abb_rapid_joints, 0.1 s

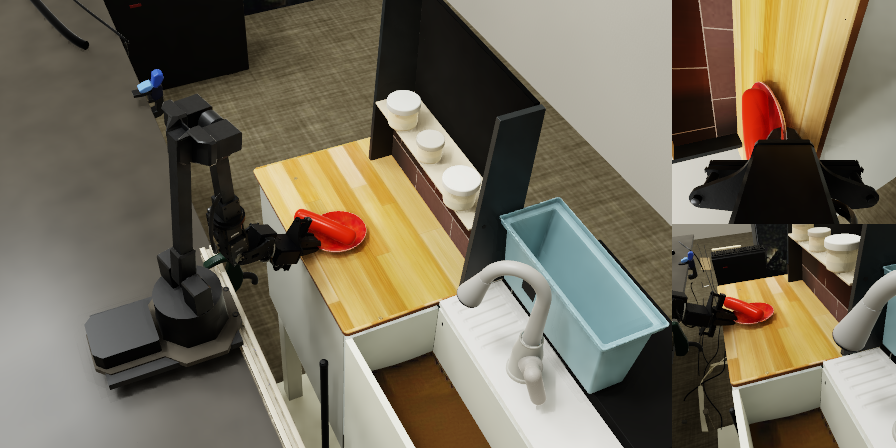R joints 17 7 81 -1 -58 92, 221 63 15, 84 20 -50, -48 -12 -87, 5. Camera -106 -815 1030, 27 64 -72, 92 -39 0
MoveAbsJ [16.6,6.9,81.4,-0.6,-58.4,92.4], vmax, fine, tool0;
g_MoveTo 4.8;

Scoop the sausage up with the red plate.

g_MoveTo 17.6;
